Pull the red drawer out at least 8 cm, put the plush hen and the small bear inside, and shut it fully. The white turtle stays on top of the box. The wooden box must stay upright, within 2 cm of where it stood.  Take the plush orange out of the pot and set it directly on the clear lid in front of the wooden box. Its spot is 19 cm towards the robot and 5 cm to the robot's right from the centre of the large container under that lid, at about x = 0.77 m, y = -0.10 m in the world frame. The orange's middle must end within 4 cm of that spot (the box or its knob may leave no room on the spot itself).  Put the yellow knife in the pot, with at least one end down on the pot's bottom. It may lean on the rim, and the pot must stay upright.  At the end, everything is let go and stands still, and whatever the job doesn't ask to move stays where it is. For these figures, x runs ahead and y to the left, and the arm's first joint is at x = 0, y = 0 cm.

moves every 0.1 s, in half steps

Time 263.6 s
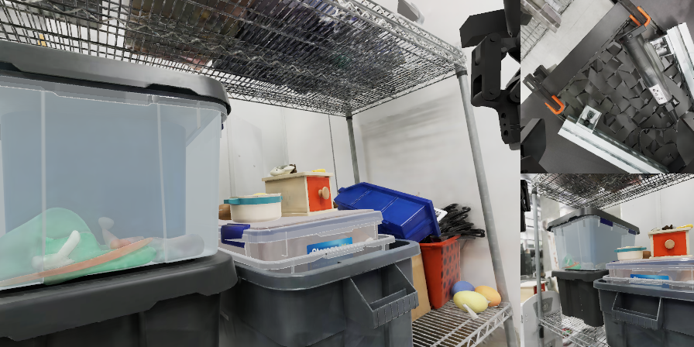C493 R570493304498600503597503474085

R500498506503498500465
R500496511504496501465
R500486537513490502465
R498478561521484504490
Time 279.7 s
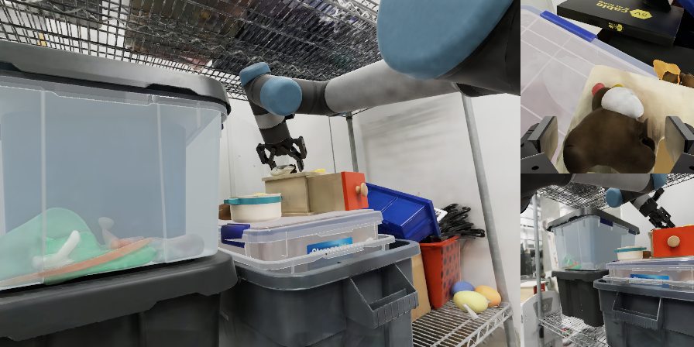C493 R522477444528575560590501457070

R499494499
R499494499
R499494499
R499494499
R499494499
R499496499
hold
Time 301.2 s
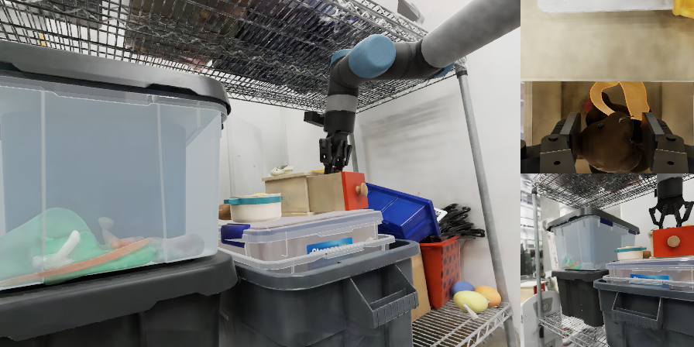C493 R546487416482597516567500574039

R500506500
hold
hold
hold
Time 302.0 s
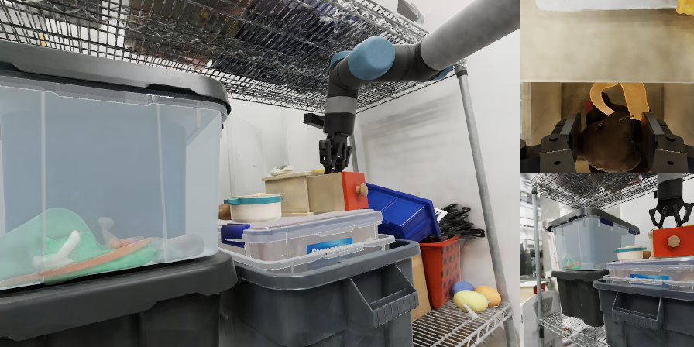C493 R546488416482597515567501574040

R500498500500500500518
R500498500501500499516
hold
hold
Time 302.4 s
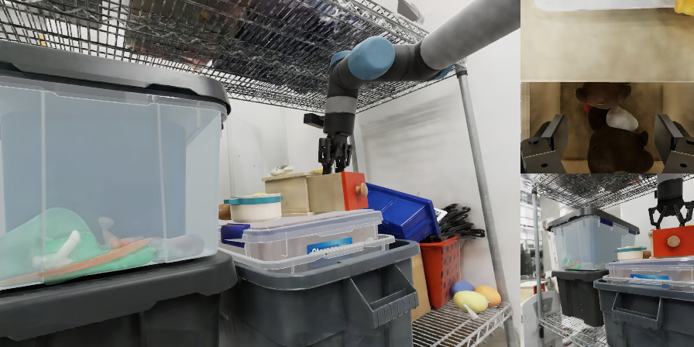C493 R546488416483597515567500574057

hold
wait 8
R503486497503500506500
R506472494507500510500
R516448487515500519500
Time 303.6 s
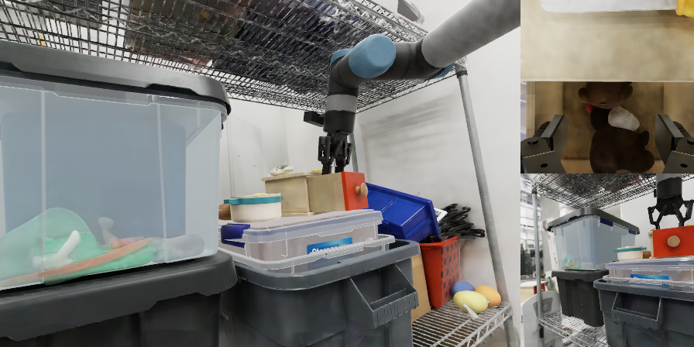C493 R546486415481597517567500574058

R526430480522502526500
R544432465534500537500
R560442450543500547500
R578474431555500559500
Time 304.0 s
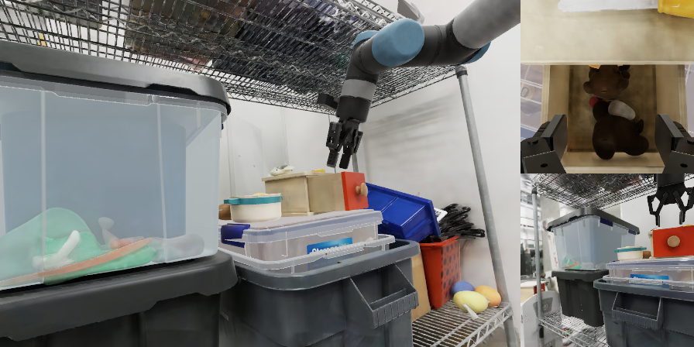C493 R550479412468590528567500574058

R593504417562500568500
R590542420563500567500
R581572426560500564500
R556584445546500550500
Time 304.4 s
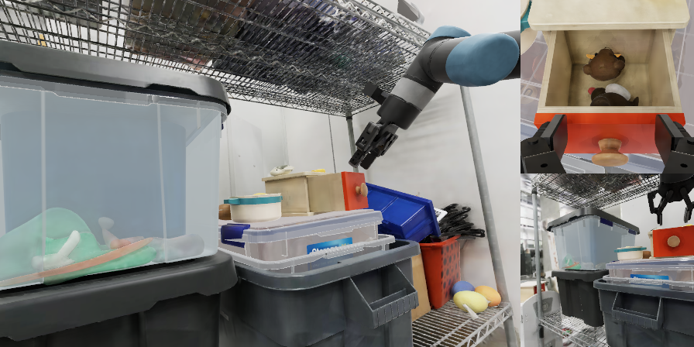C493 R560482404446568549567500574058

R533588465535500539500
R517572480524500524500
R507558493515500516500
R504542499507500510500
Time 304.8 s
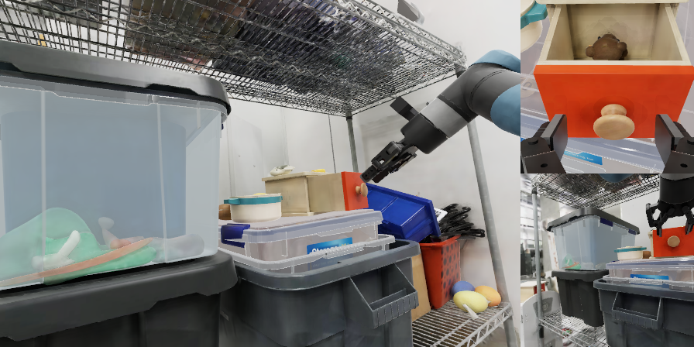C493 R563490400438555556567500574058

R503530503503500506500
R503520503
R503514503
R504512504
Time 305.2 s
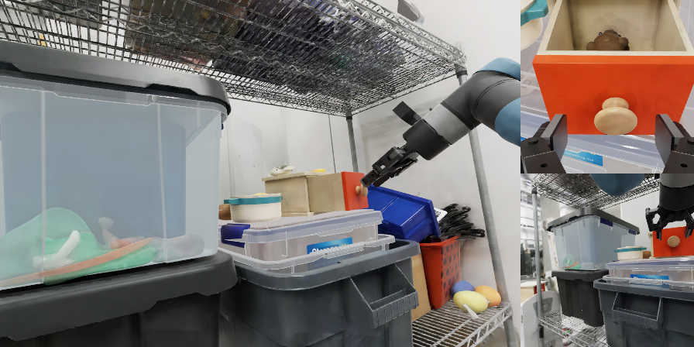C493 R562492400437553557567499574058

R506510503
R506508503
R504506501
R501504501
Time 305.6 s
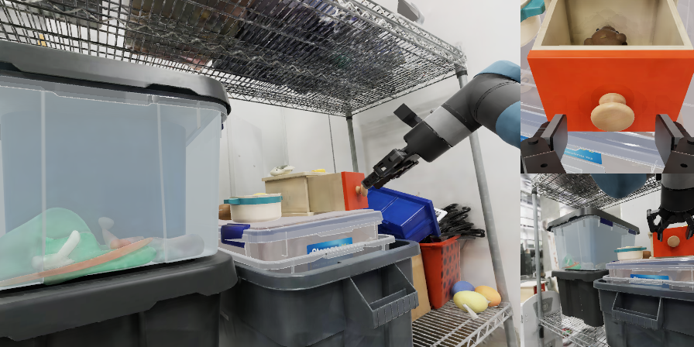C493 R563493400437553557567500574058

hold
hold
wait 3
R490502507
R481506515
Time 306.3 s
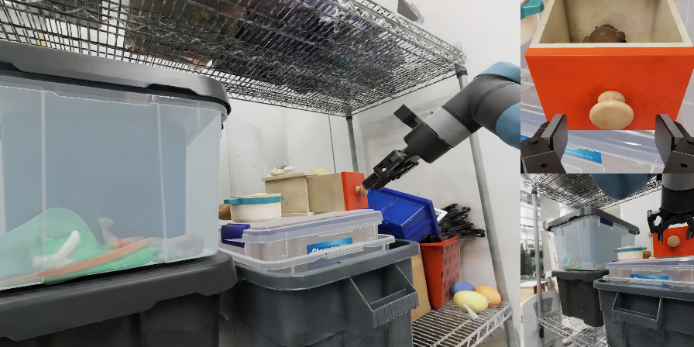C493 R563494401437553557567501574058

R467508527
R456510538
R444506549
R436504557
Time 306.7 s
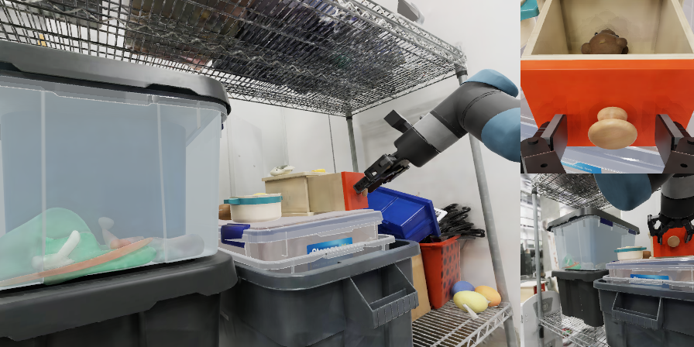C493 R559495405437553557567501574058

R430500563
R427498566
R426498567
R424498569
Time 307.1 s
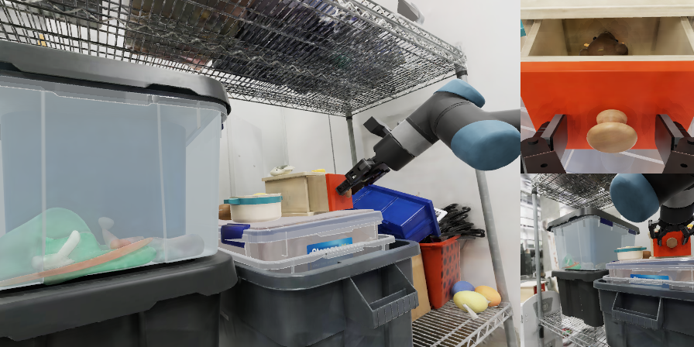C493 R550495412437553557567501574058

R429498564
R432496559
R446496548
R456496538
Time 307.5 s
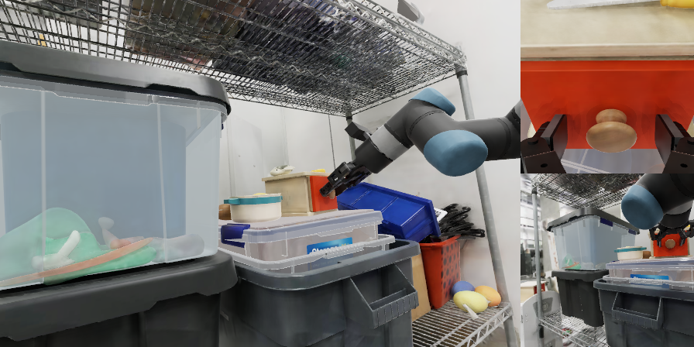C493 R544495419437553557567501574058

R470498524
R481498515
R489498508
R493498504
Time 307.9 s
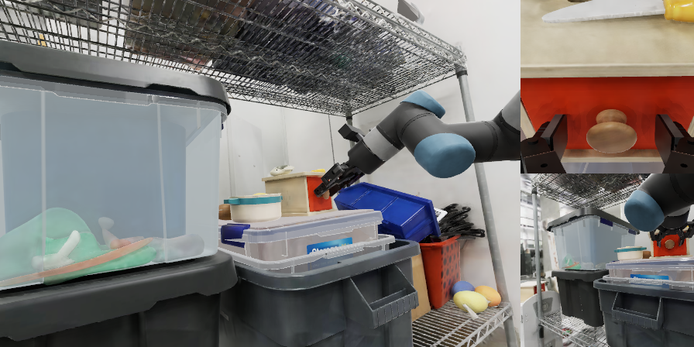C493 R540495421437553557567500574058

R494498503
R496498501
R496498501
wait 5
R506492492499502499513
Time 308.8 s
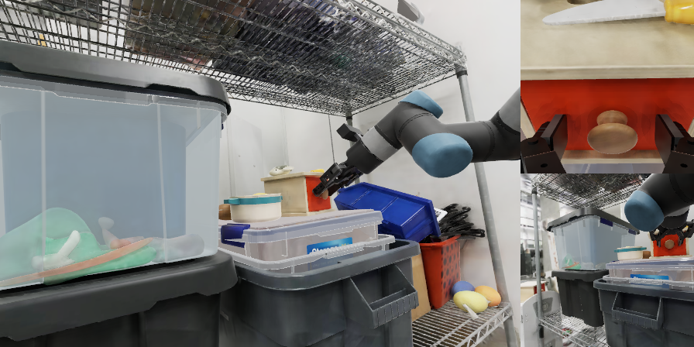C493 R540495422437553557567500574058

R511484486497504497513
R519458465493508493513
R525434448489512489513
R489414429479516479500
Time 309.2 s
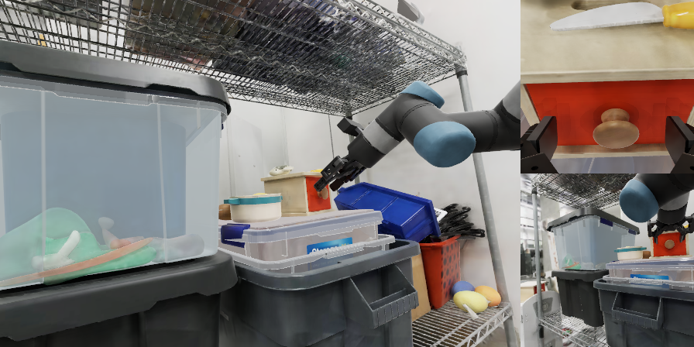C493 R541491419440556557569501572070

R450402415469518471500
R405404411464520466500
R372406410459520461500
R348430419457522461500
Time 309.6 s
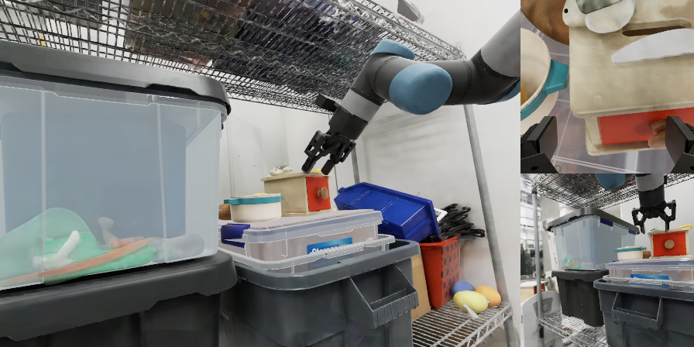C493 R532481410452571551575502567070

R331454430455524460500
R336478445458524463500
R345500459462522464500
R372510469469520471500
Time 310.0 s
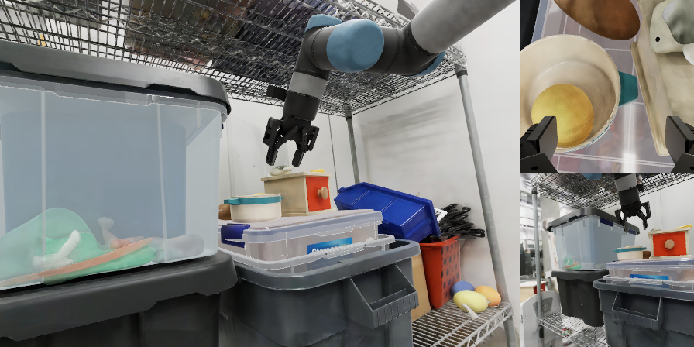C493 R512478403469586541581501559070

R394514478475516477500
R424512485482512484500
R445510490487508487500
R468508493492506491500
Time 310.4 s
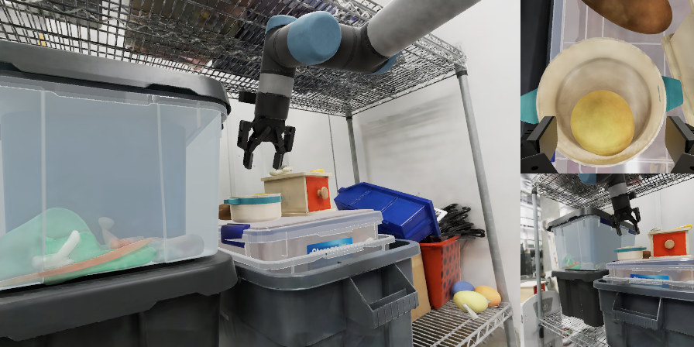C493 R501479401478591535584499554070

R482506496494504494500
R493504499
hold
hold
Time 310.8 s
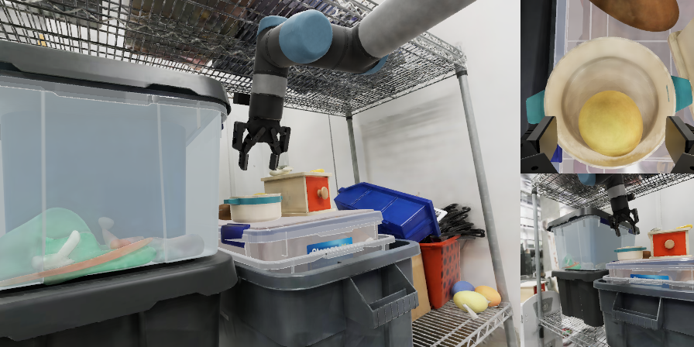C493 R499479400480592533585499553070

hold
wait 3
R497514506494498497500
R494526508490496493500
R489550517480492486500
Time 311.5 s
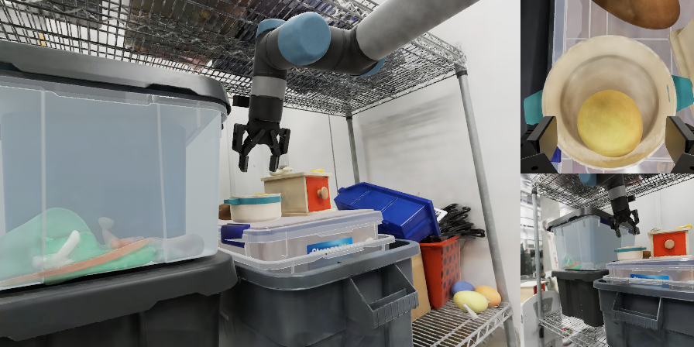C493 R499481401481593531584499554070

R484570521472490480500
R486576520468490478500
R487574515465492478500
R493570510465494478500
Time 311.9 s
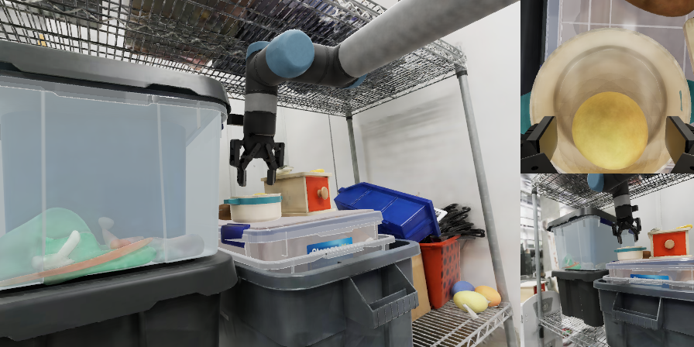C493 R498489403489598519582499557070

R496566504463496477500
R497556500468498478500
R499548499472498483500
R500532497480500488500
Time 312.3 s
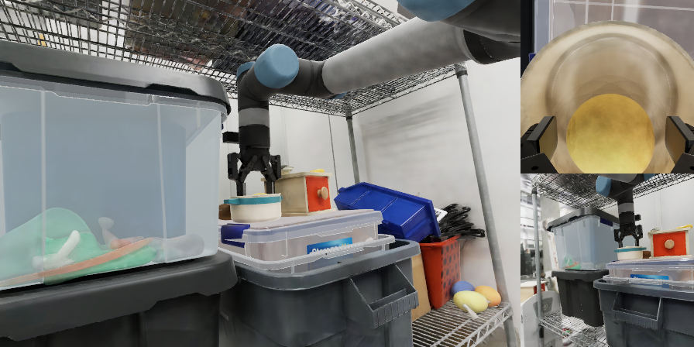C493 R497496404497600505582500558070

R500520497487500493500
R500512497493500496500
R499506499
hold
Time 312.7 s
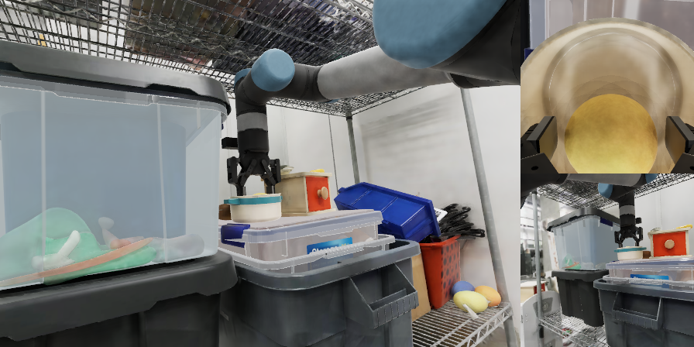C493 R498498404499600501582500558070

hold
hold
hold
hold
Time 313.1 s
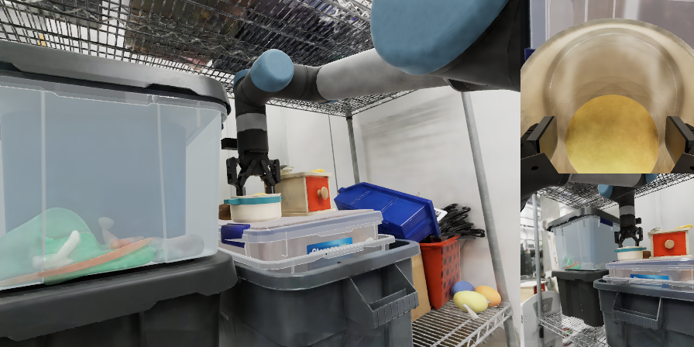C493 R497498403500600501582500558070

hold
R500500500500500500460
R500500500500500500460
R500500500500500500460
